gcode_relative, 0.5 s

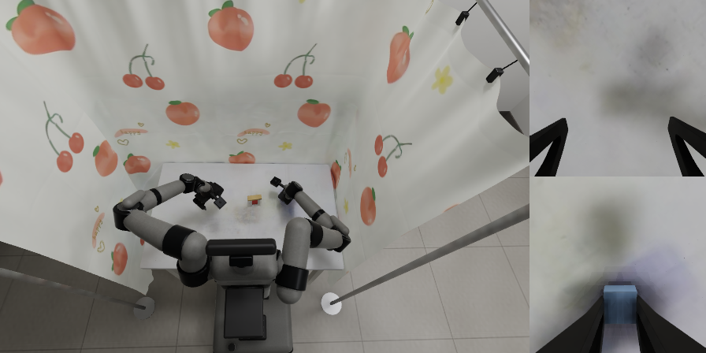R 435 -178 28, 16 20 -97, 78 -63 0, 26. L 369 181 134, -9 -9 -99, -74 68 0, 89. Camera -199 -46 1370, 50 -2 -87, -2 -100 1

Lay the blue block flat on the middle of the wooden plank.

T1 G91 G1 X-5.0 Y36.5 Z70.9 A0.0 B-0.1 C0.0 S17.8
T2 G91 G1 X0.0 Y0.0 Z0.0 A0.0 B0.0 C0.0 S90.0
